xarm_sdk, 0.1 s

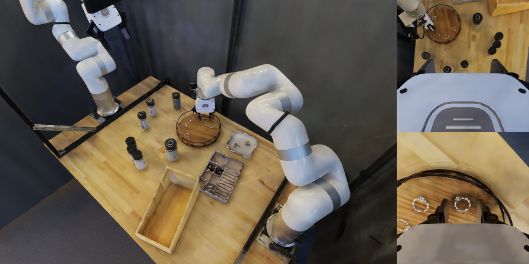R 276 42 43, -1 0 -100, 62 -78 0, 45. L 39 278 488, 6 -41 -91, -100 -7 -3, 89. Camera -386 -436 895, 50 40 -77, 62 -79 0
right.set_servo_cartesian([275.9, 42.1, 42.6, -179.7, 0.2, 38.6])
right.set_gripper_position(426)
left.set_servo_cartesian([39.3, 278.2, 488.4, -178.0, -24.5, -87.0])
left.set_gripper_position(850)

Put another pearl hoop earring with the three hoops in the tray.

right.set_servo_cartesian([275.6, 41.8, 39.5, -179.8, 0.3, 38.6])
right.set_gripper_position(433)
